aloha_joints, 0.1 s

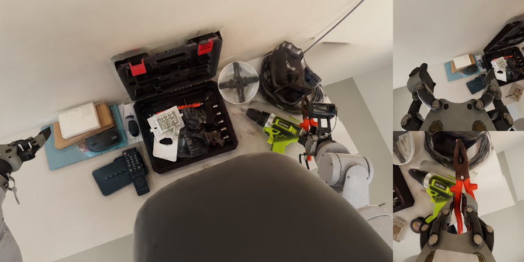R joints -116 -94 119 -139 -75 0 70, 262 -386 106, 55 -17 -82, -37 -93 -5, 15. L joints 79 -53 -111 -125 37 -6 -75, 462 342 343, 79 -23 -57, -28 -96 -1, 121. Camera 170 12 1007, 23 -8 -97, -33 -94 0
[1.379, -0.918, -1.939, -2.173, 0.638, -0.110, -1.311, 1.00, -2.020, -1.648, 2.071, -2.425, -1.301, 0.002, 1.218, 0.13]

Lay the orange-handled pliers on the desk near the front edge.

[1.379, -0.918, -1.939, -2.173, 0.638, -0.110, -1.311, 1.00, -2.041, -1.623, 2.150, -2.408, -1.240, 0.013, 1.193, 0.00]
